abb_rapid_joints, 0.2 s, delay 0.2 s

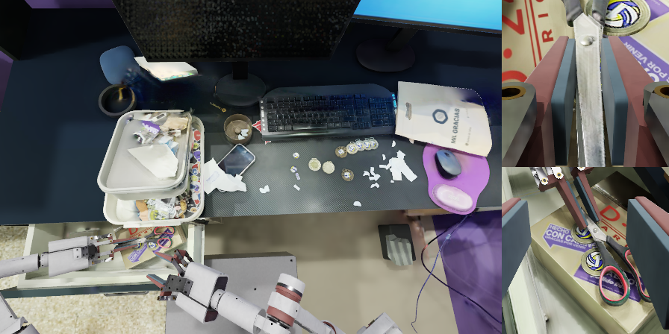R joints 110 -93 -130 -112 34 75 -19, 272 152 97, 26 79 -55, 95 -32 -1, 43. L joints -83 -100 59 -116 -56 117 89, 322 287 -61, 15 -83 -54, -98 -18 0, 11. Camera 347 -52 704, 25 -4 -97, -4 -100 3
T_ROB_R: MoveAbsJ [109.8,-93.0,-130.4,-111.9,34.0,74.9,-18.7], vmax, fine, tool0;
T_ROB_R: g_MoveTo 43.0;
T_ROB_L: MoveAbsJ [-83.4,-99.8,59.0,-116.2,-55.7,117.4,88.6], vmax, fine, tool0;
T_ROB_L: g_MoveTo 11.3;

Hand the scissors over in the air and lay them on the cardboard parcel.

T_ROB_R: g_MoveTo 44.7;
T_ROB_L: g_MoveTo 26.1;
